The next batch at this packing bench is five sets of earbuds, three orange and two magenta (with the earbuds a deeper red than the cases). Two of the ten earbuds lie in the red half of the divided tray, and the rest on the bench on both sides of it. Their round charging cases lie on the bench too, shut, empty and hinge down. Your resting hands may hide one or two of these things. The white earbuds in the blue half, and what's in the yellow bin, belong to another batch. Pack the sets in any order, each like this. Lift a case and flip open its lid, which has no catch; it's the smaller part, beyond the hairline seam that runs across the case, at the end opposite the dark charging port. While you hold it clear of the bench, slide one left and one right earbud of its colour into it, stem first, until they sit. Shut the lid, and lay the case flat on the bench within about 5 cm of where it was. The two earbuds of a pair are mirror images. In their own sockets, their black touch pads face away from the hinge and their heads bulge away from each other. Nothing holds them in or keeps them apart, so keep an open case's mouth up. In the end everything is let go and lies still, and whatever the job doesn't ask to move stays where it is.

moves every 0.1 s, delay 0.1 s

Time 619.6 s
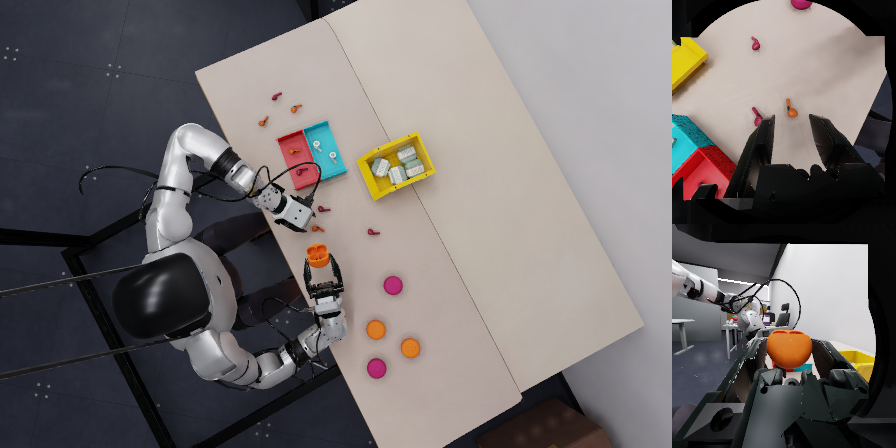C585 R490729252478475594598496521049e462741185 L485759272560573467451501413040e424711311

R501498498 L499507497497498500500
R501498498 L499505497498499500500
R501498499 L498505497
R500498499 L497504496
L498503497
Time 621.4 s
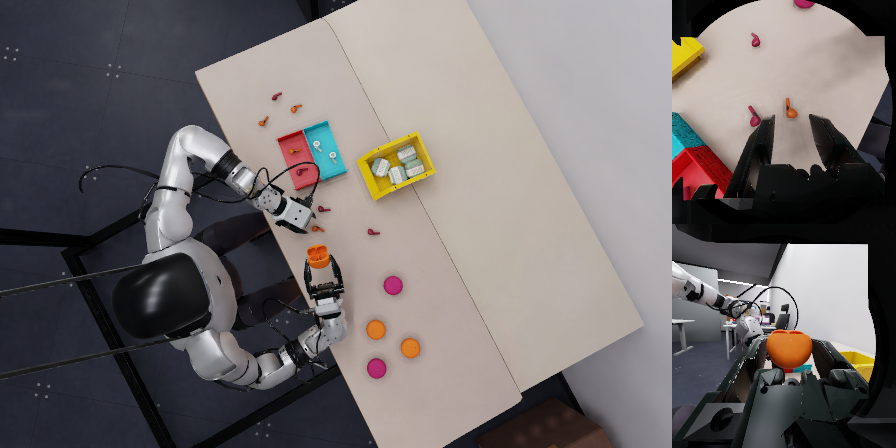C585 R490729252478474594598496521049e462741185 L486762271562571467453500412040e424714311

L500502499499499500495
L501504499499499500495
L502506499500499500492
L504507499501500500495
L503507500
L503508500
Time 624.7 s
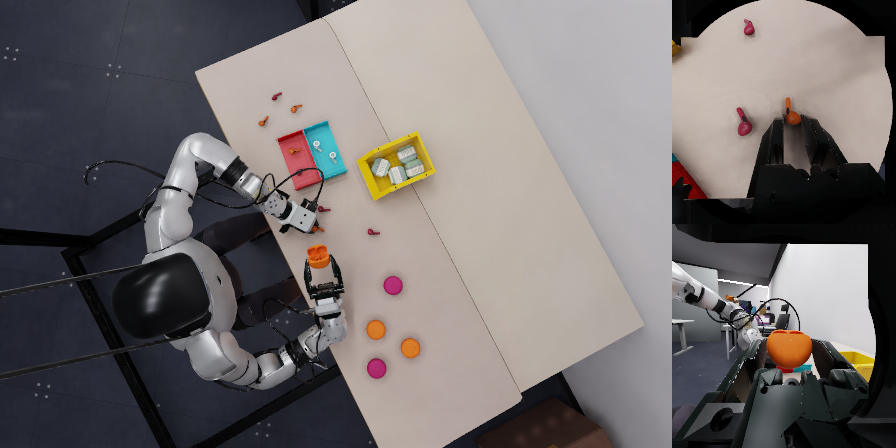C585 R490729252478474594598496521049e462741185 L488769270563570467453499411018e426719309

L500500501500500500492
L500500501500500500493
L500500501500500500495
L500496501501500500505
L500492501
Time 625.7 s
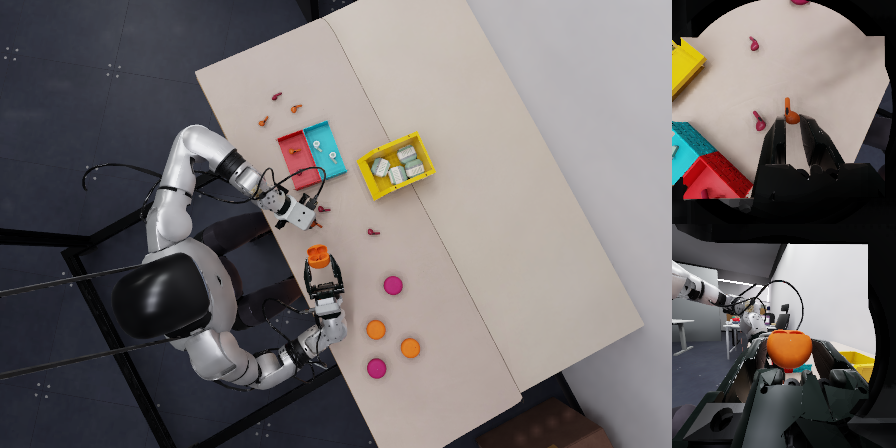C585 R490729252478474594598496521049e462741185 L487759272557575468447504415016e427711310

L493466501508511506500
R500501500 L492468502507511507500
R500501501 L494465502508512508500
L496468503508510507500
R499502504 L496468505508510507500
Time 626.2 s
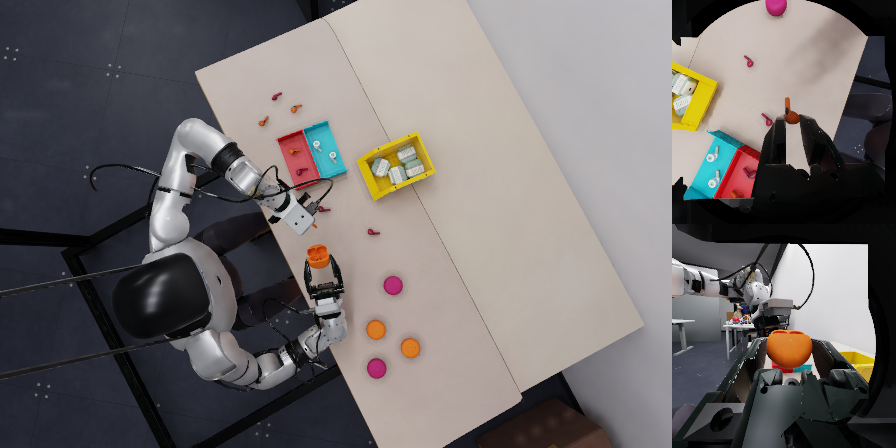C585 R490729252478474594598496521049e462741185 L485744271545583468431510428016e431699310

R498503506500499500490 L495466506509511508500
R498504506 L499470508508509505500
R498505507499498500490 L500474506510509506500
R497506510499497500490 L500476503511512508500
R496506511499497500490 L503477497513514508500
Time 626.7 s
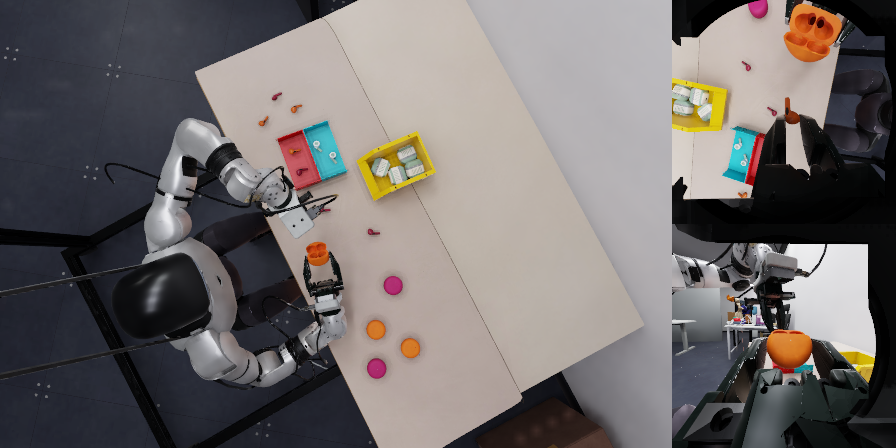C585 R490729254477474594597496523049e462741187 L483730272530591472418510444016e435688306

R496506510500497500490 L504484495513513508500
R497505509 L505489492512512508500
R497505508 L506490492511510506500
R498504505 L505494497507506504500
R498503504 L505497497505505503500
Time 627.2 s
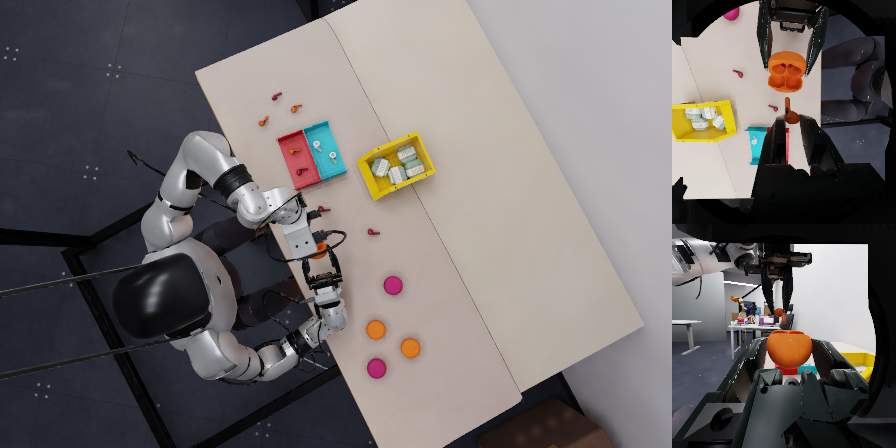C585 R489731257474474593597496526049e463742189 L483723267514598484407508465016e442678297

R499502503499499499490 L506499495505505503500
R499501503 L506498495505505501500
R499501502 L505498497505503501500
R499502502 L505499497504503501500
R499502502 L505500496504503501500
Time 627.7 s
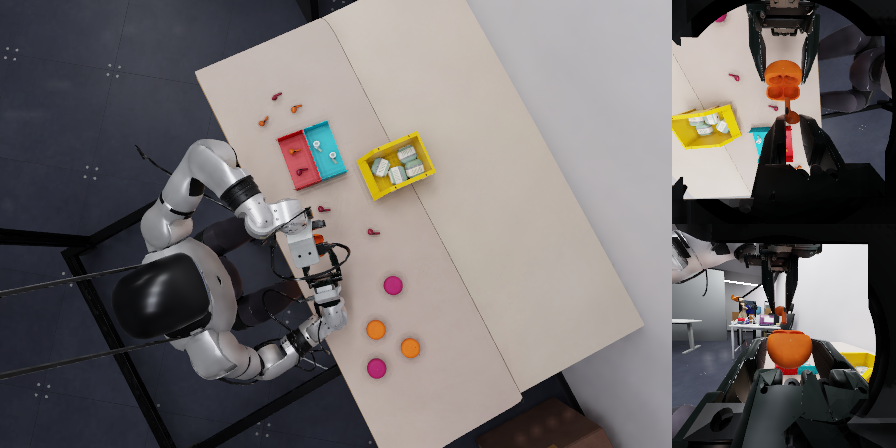C585 R488731258474474593596496526049e463742190 L484724264508599490404505474016e446676292

R499501502 L505501498504503500500
L505501498504503500500
L505500499503502500500
L505499500
L504498501
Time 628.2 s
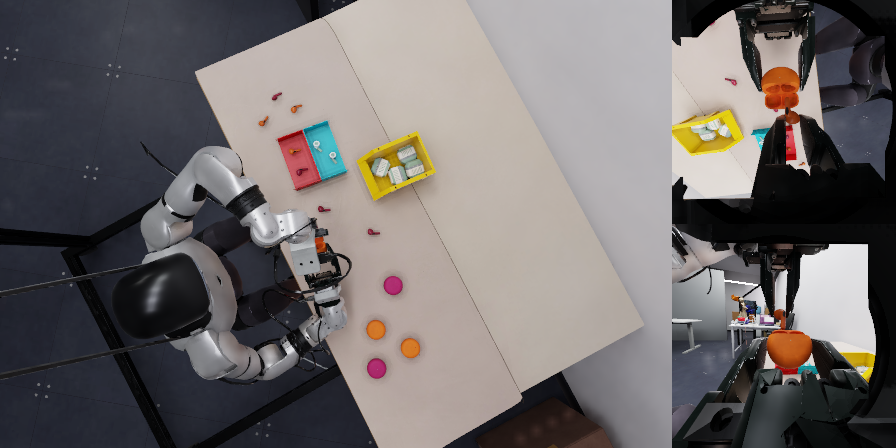C585 R488732258474474593596496526049e463742190 L484725262504600494402503480016e448676289

L504498501
L504498501
L503498501
L503497502
L503497502
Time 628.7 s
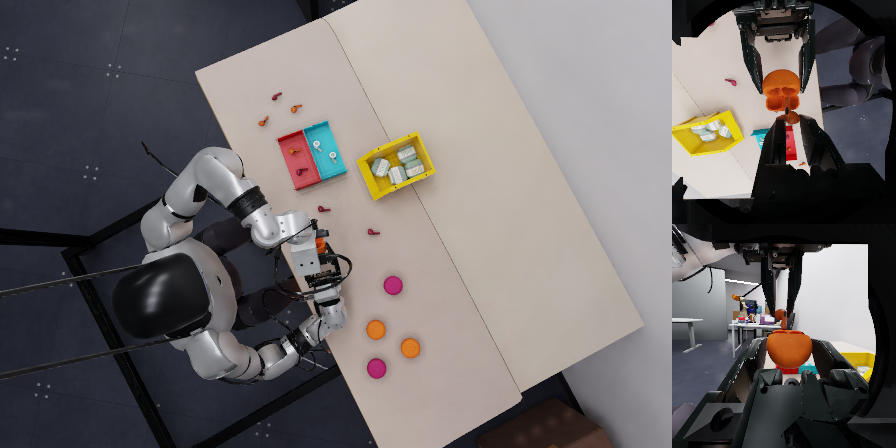C585 R488732258473475593596495526049e463742190 L485725262504600494402503480016e448676289

L503497502
L503498502
L503497502
L503498502
L503498502
L503498502
L502498502
L502498501
L502498501
L502498501
L502498501
L502499501
L502499501
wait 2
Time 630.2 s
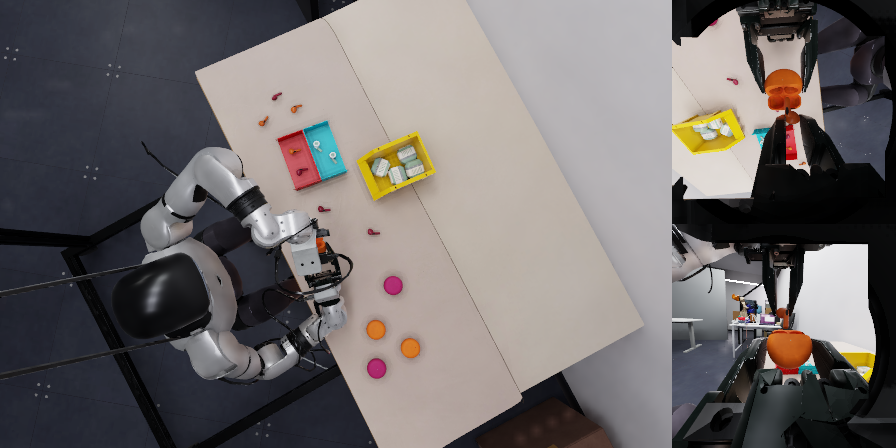C585 R488732258473475593596495526049e463742190 L485725262505600494402504479016e448676288

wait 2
L501501499
L501502497500501500500
L501504496
L501505496
L501506496
L500505495
L500503494
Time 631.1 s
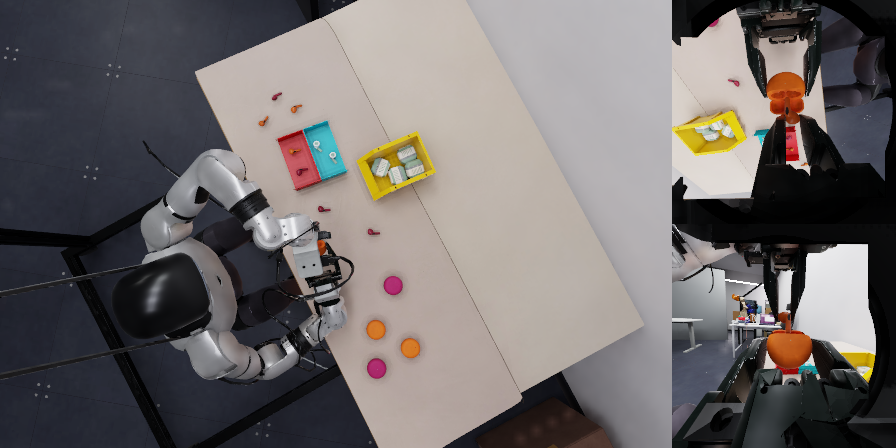C585 R488732258473475593596496526049e463742190 L486726261506600495402505480016e450676288

L500502494
L500501494
L500500495
L500500496
L499500496
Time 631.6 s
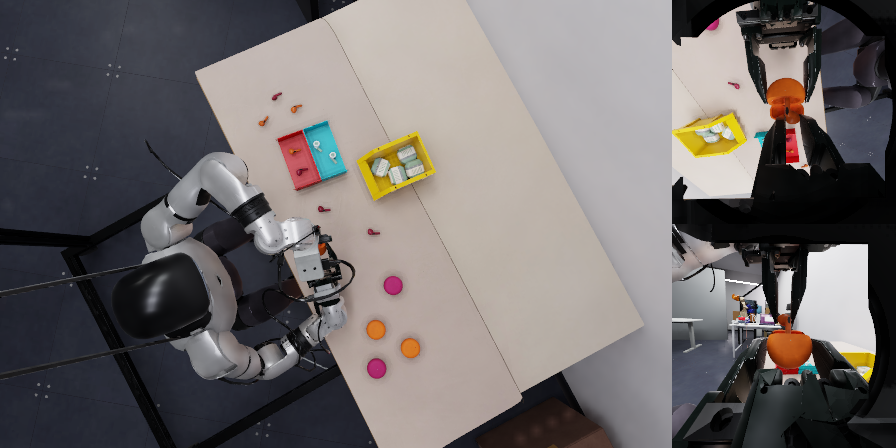C585 R488732258473475593596496526049e463742190 L487727259506600495402505480016e451677286

L499500497
L499500497
L499500497
L499500498
L499500498
L499500498
L499500498
L499500498
L499500498
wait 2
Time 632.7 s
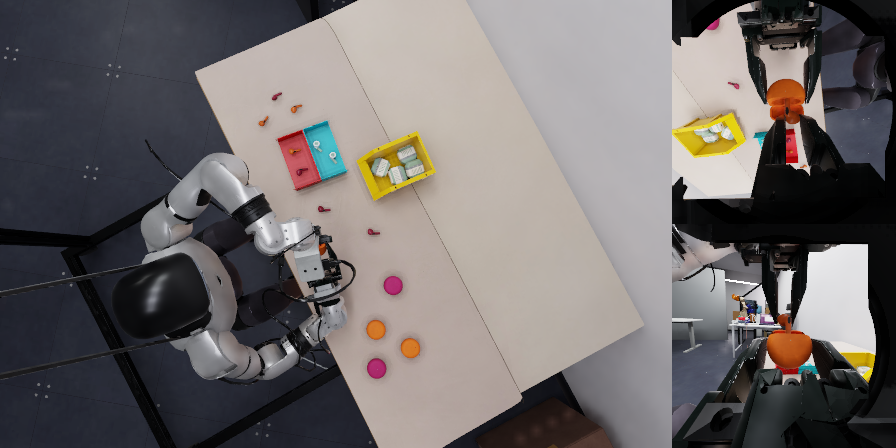C585 R488732258473475593596495526049e463742190 L487727259506600495402505479016e451677286

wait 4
L500501498
L500502497
L500502497
L500502497
L500503498
L500504498499501499500
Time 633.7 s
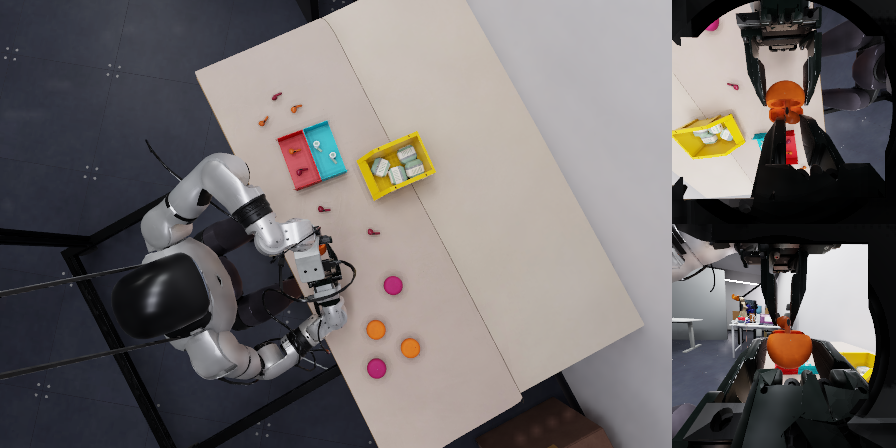C585 R488732258473475593596495526049e463742190 L487728259506600494402504479016e451677286

L500505498497502499500
L500505498496501499500
L501504498496500499500
L500504498496500498500
L500503498497500498500
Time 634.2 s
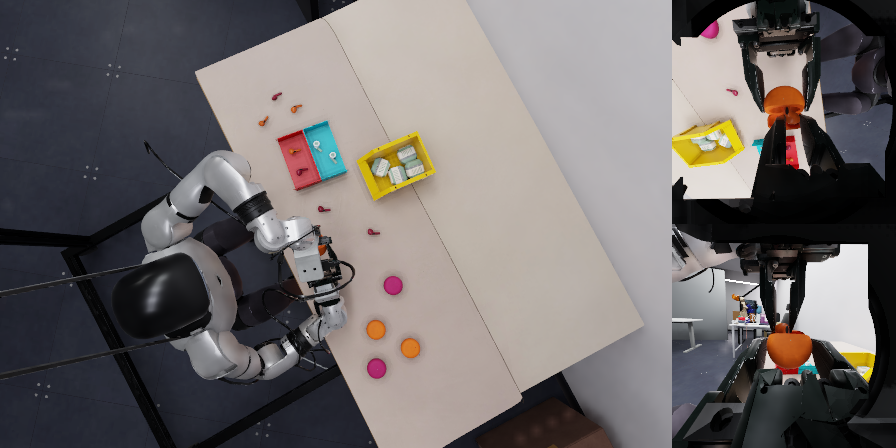C585 R488732258473475593596496526049e463742190 L486730257507599489402504480016e451679288

L499503498
L500502499
hold
hold
hold
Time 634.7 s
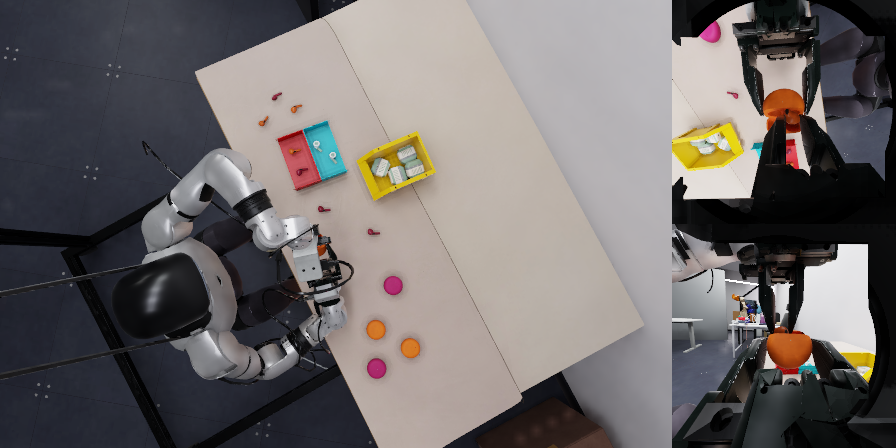C585 R488732258473475593596496526049e463742190 L486731257508599487402505480016e451681289

L500500500500500500514
hold
hold
L500501502500499501492
L500501502500499501491
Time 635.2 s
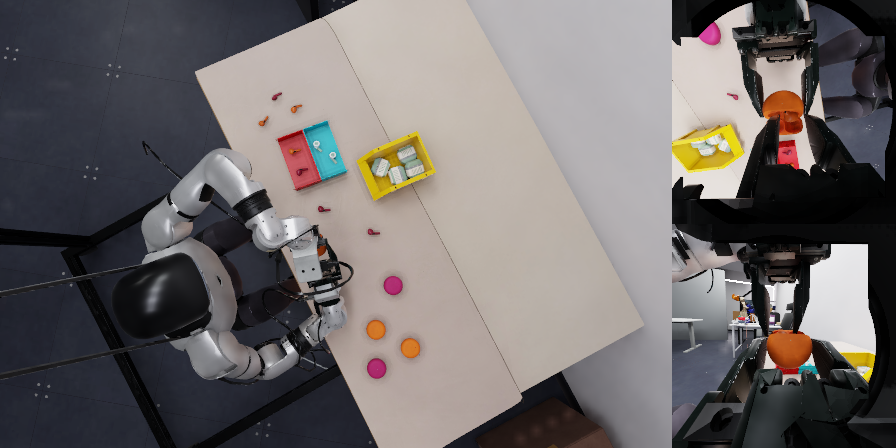C585 R488732258473475593596496527049e463742190 L486730256508599486402505481027e451681289

L500501502500499500495
L500501502
L500501502
L500500502
L499498504
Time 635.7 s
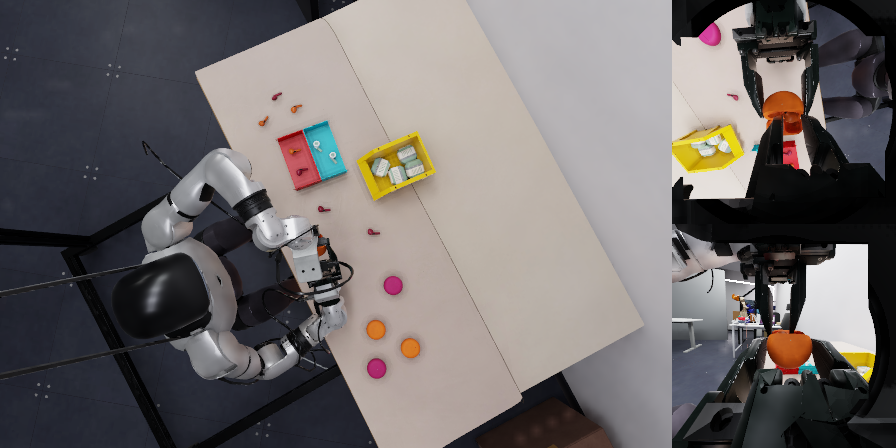C585 R488732258473475593596496527049e463742190 L486730256508599486402505481021e451681290

L499496506
L498491510499496499500
L497488513498493497500
L496490515495488494500
L496493514492485492500
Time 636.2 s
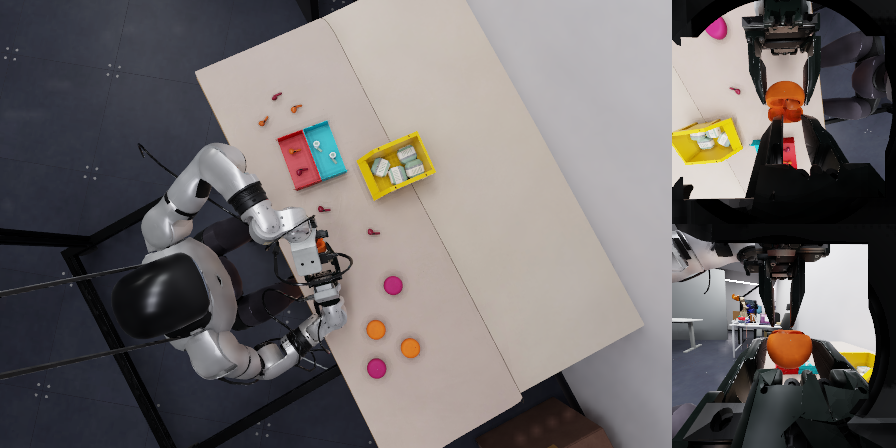C585 R488732258473475593596496527049e463742190 L486727260512598484404507475021e448681293

L495501517491482491520
L494505519492482490520
L493508520493482489511
L493508521493483488500
L492508522493483487500e468516521
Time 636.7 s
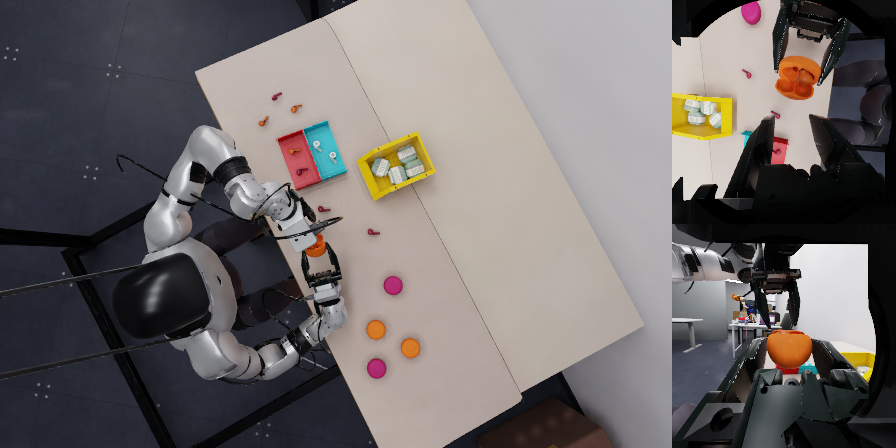C585 R488732258473475593596496527049e463742190 L484730269531592477416515447040e440688303

L493507522494484487500e461509518
L491509519494484488500
L489513519494484489500
L488510520494484487500
L489507519495484487500
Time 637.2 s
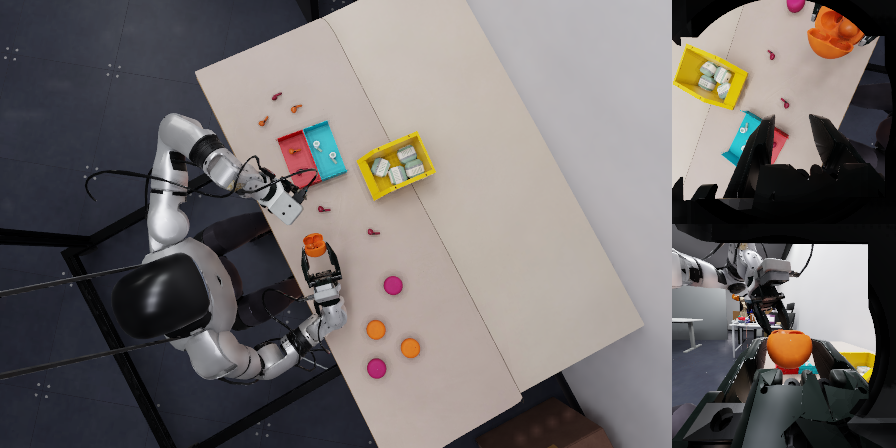C585 R488732258473475593596496527049e463742190 L480734281554582482439523424040e422694310

L489506519496484487500
L489506519496483487500
L489507521497482487500
L489507521497482488500
L488509522498482489500
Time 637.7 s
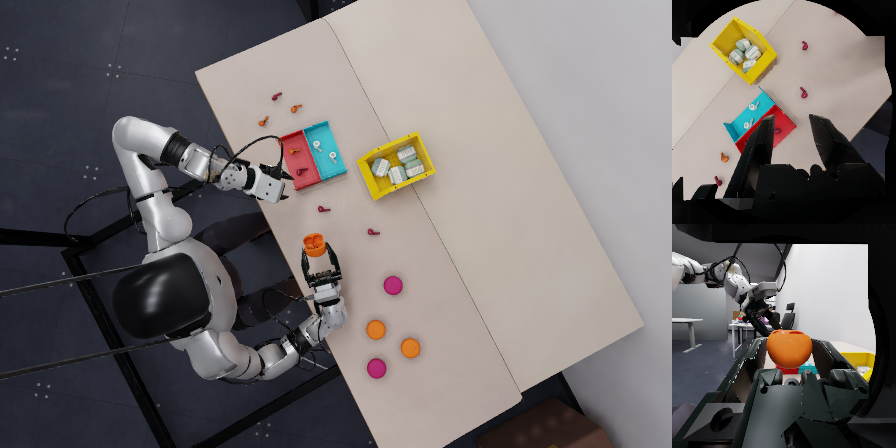C585 R488732258473475593596496526049e463742190 L474737292572570497469528409040e404691308

L487510523498481490500
L485511524498480491500
L484512525497479493500
L483513525497479494500
L482513526497478495500
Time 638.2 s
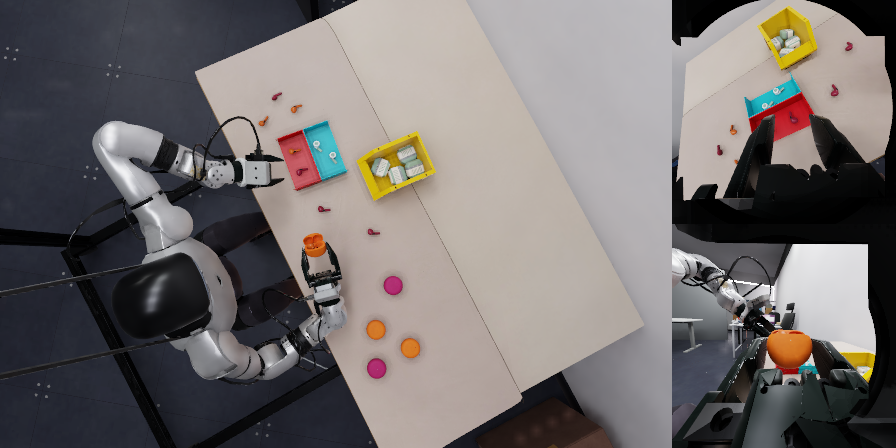C585 R488732258473475593596496526049e463742190 L469741304579558519503528404040e398687305

L480514528497478496500
L480514528497477497500
L480515527496477498500
L480515527496477499500
L478516527494476500500
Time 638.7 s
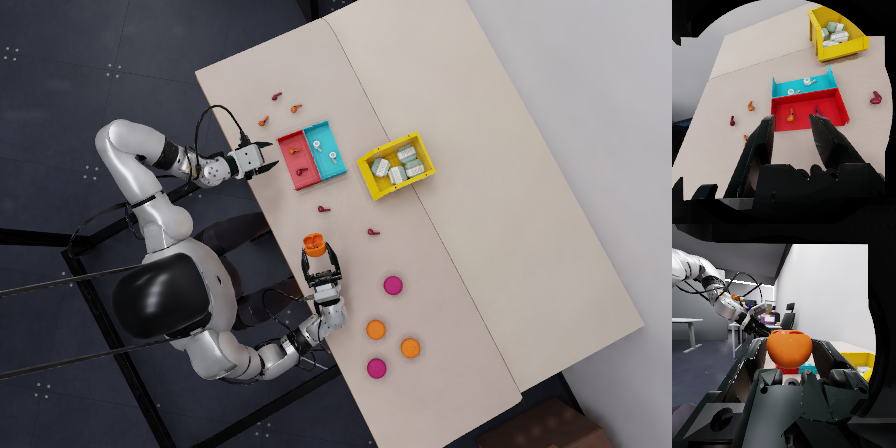C585 R488732258473475593596496526049e463742190 L463744316574552543536523410040e399689306

L478516527494476501500
L477516527493476501500
L477516526492477501500
L477516525492478501500
L478516524492478501500
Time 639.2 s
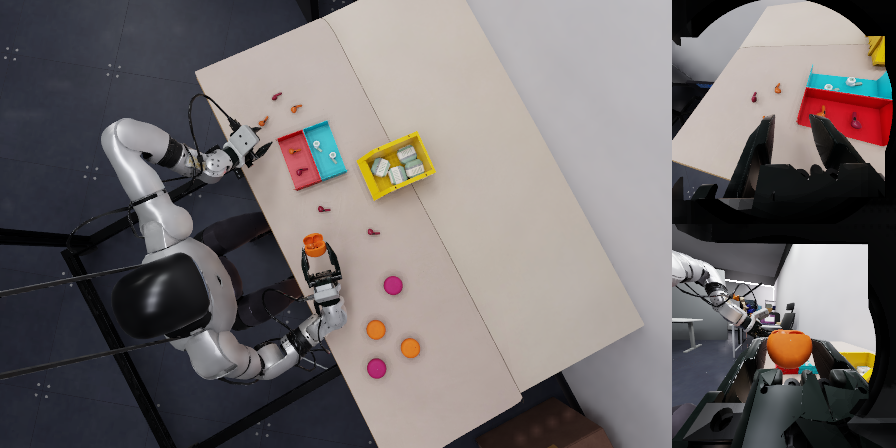C585 R488732258473475593596496526049e463742190 L456749329558555561565513426040e400692307

L481517521492480501500
L483517517492481501500
L487513510494488501500
L490512507495489501500
L492513505495490501500
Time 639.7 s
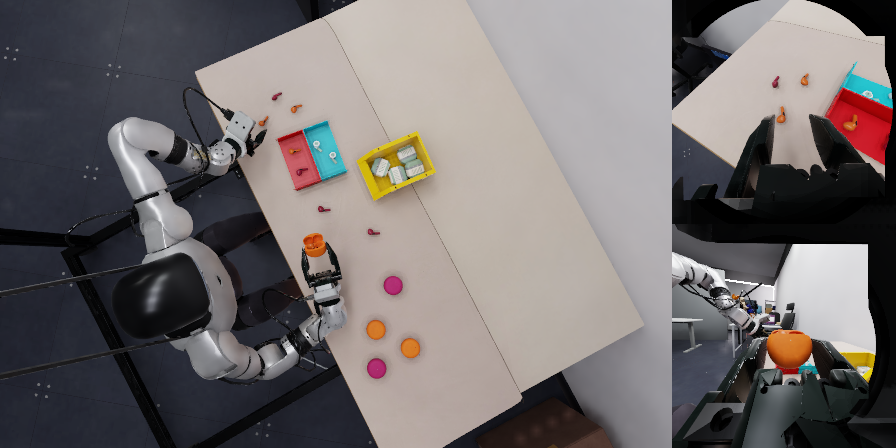C585 R488732258473475593596496526049e463742190 L451754336542561567582505444040e401695309

L493512503496492501500
L495509503496493501500
L498507503496494501500
L501506503495494500500e483524497
L507498505497495497500e485522497
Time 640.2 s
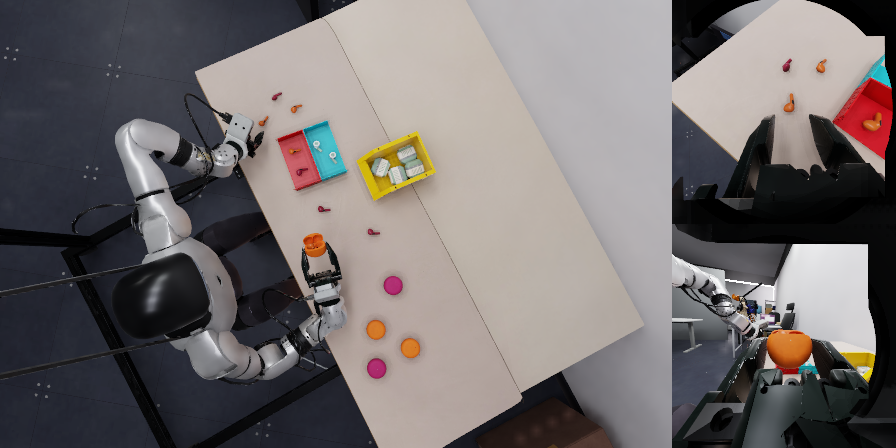C585 R488732258473475593596496526049e463742190 L447762336531566568589505454040e401701309

L515489508501496494500
L514489506502499495500
L502501501500499500500
L498502500
L498502499
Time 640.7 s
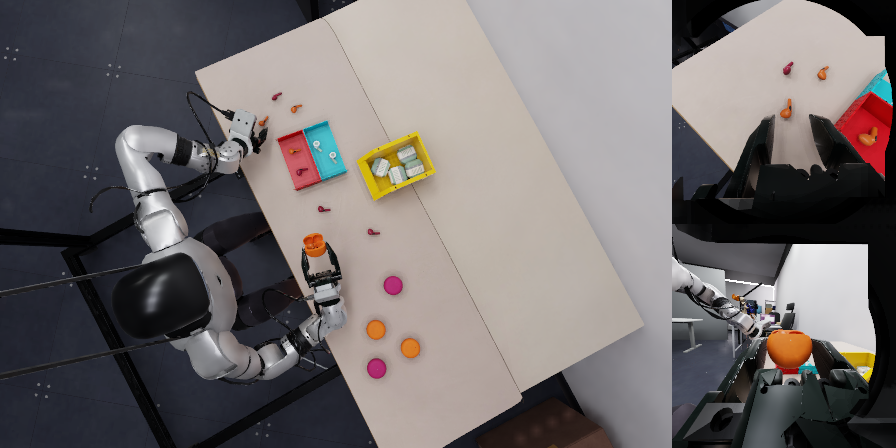C585 R488732258473475593596496526049e463742190 L450761339530566569592499461040e398707309

L498502498
L498502498
L498502498
L498501498
L498501498
L498501498
L498502498
L498502498
L498502498
L498501498
L498501498
L498501498
L498501499
L498501499
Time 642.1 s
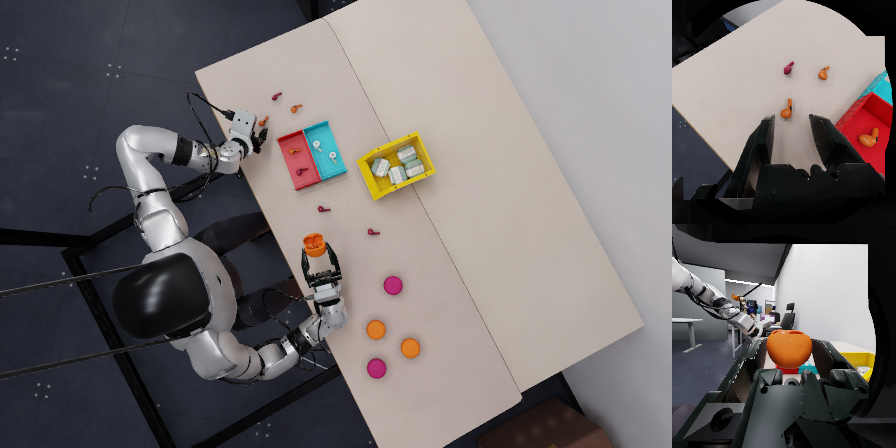C585 R488732258473475593596496526049e463742190 L450761339530566569592499461040e398708309

L499501499
L499501499
L499501499
L499501499
L499501499
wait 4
L499502501499501501495
L499503502499501501495
L501503505498501500492
L502504506497501500495
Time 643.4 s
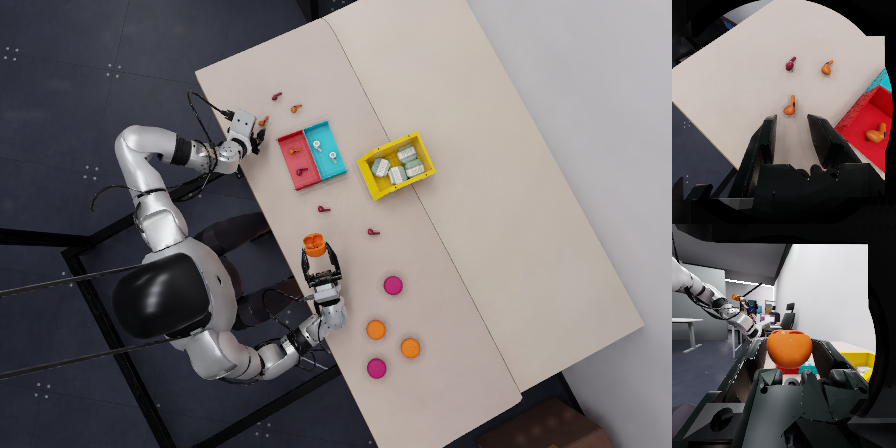C585 R488732258473475593596496526049e463742190 L449763338529568568591501459034e397708308

L501503505
L502502505498501500500
L502504505498501500500
L501504504
L502504504e496514496
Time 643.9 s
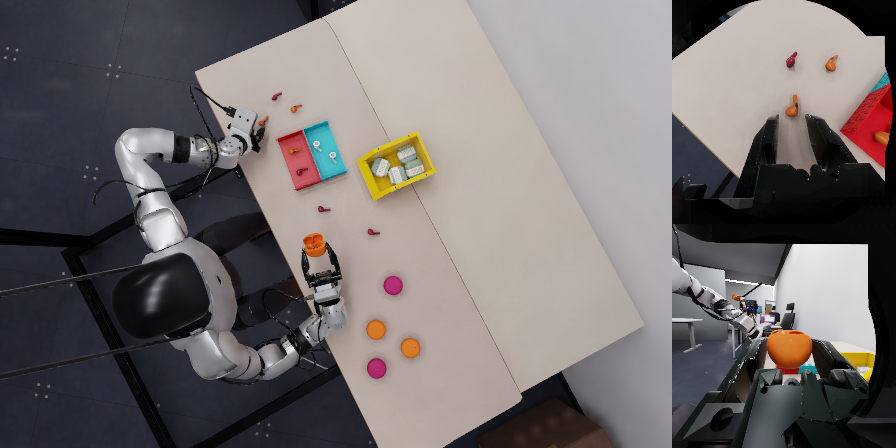C585 R488732258473475593596496526049e463742190 L448765340529570565590502457031e396710308

L503505504499500499500e495518495
L502502505
L502500507
L502503504
L502503503e498514495
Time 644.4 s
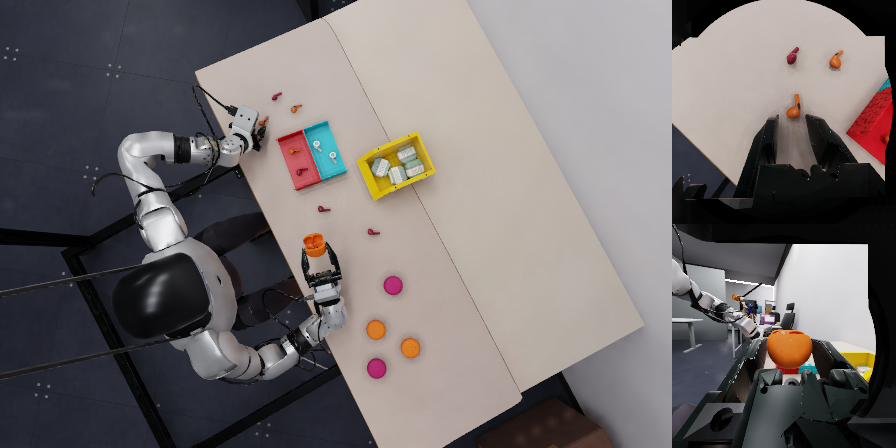C585 R488732258473475593596496526049e463742190 L449767341530571564590501457031e395715306

L501503501e497515494
L501500503
L501499504
L501500502
L501501501
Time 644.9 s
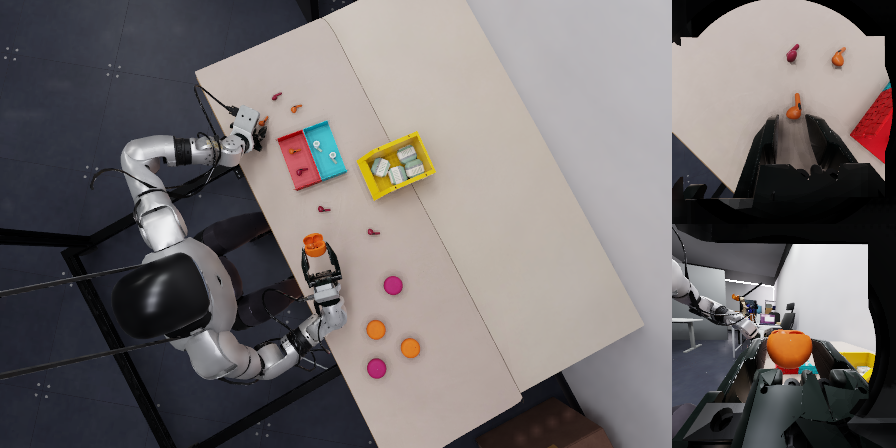C585 R488732258473475593596496526049e463742190 L449769341530571563590501457031e395719305

L502501501e498512495
L502502500e498514494
L500500500
L500500500
hold
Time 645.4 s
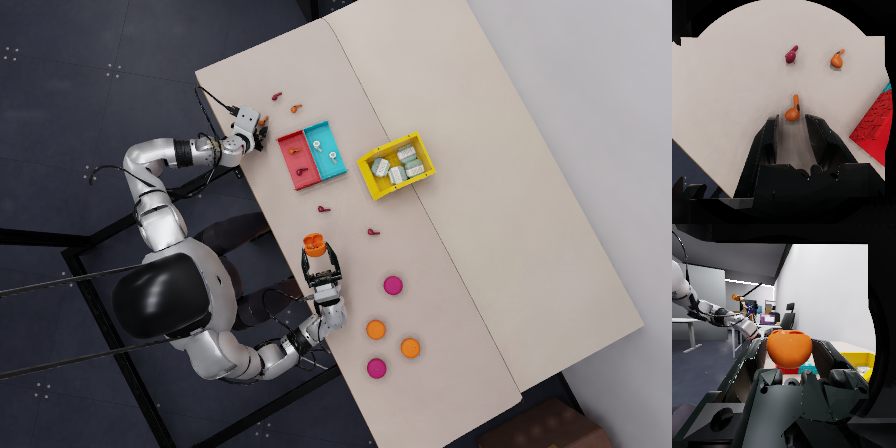C585 R488732258473475593596496526049e463742190 L449769342530571564590501457031e394722304

hold
hold
hold
L501500499500500499495
L501500499500500499495
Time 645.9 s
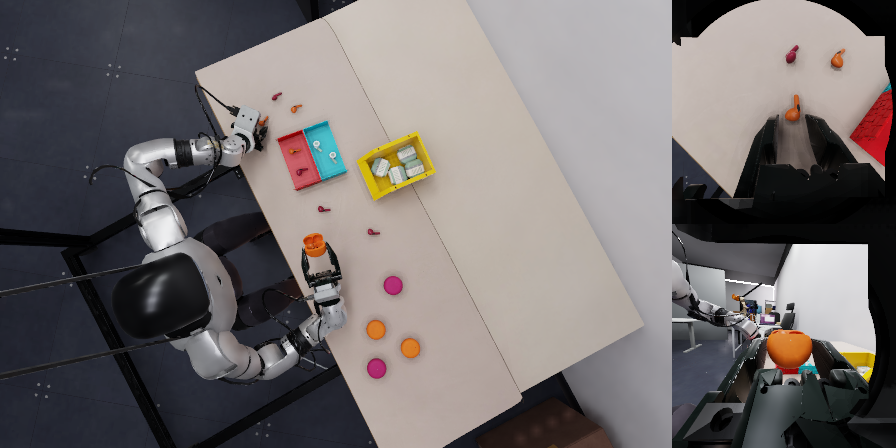C585 R488732258473475593596496526049e463742190 L450769342530571564590501457030e394723304

L500500500500500499490
L499500500500500500490
L499500500500500500490
L499500500500500500491
L499500500500499500492
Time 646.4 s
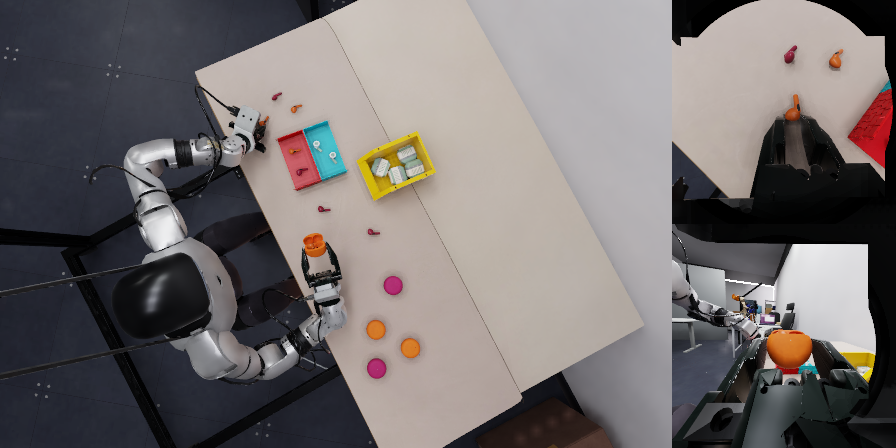C585 R488732258473475593596496526049e463742190 L450769341531571564590500457016e394723304

L499500500500499500493
L499500500500500500495
L499500500500500500505
hold
R500500499 L499495500
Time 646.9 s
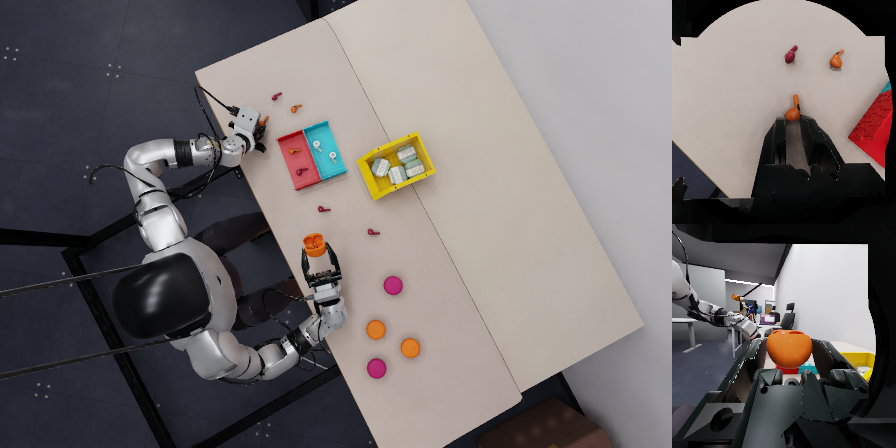C585 R488732258473475593596496526049e463742190 L450769342531571564590500457016e394722304

R500501499 L500489500
L501475500
L503466501
L503473499e498498500
L504476499e499505498
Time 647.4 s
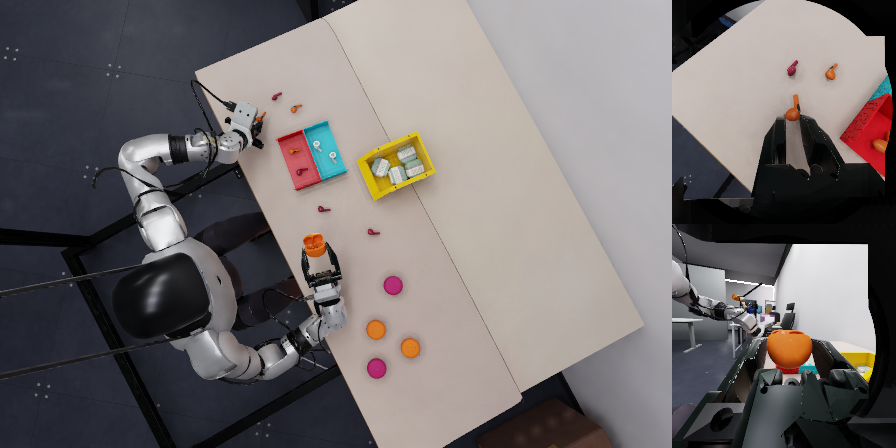C585 R488732258473475593596496527049e463742190 L449762342530571564590501457016e393719305

L503476500
L503473502
L503480500
L502484500
L503486500
